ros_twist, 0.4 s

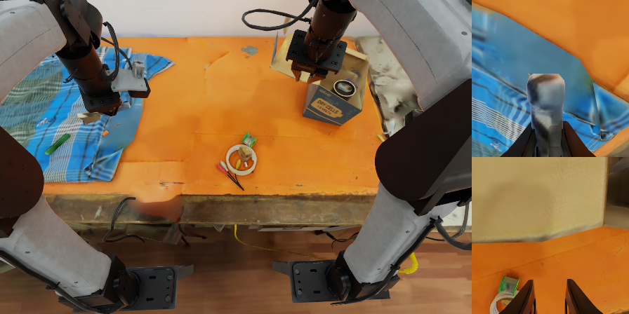R 421 -171 194, 19 -5 -98, -36 -93 -2, 23. L 395 290 127, 9 19 -98, -91 -38 -16, 18. Camera 57 3 567, 41 -3 -91, -4 -100 2

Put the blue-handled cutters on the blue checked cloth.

right_twist: {linear: {x: -0.068, y: 0.127, z: -0.029}, angular: {x: 0.04, y: 0.11, z: 0.00}}
right_gripper: {position: 0.023}
left_twist: {linear: {x: 0.051, y: 0.133, z: -0.004}, angular: {x: 0.05, y: -0.07, z: 0.37}}
left_gripper: {position: 0.000}
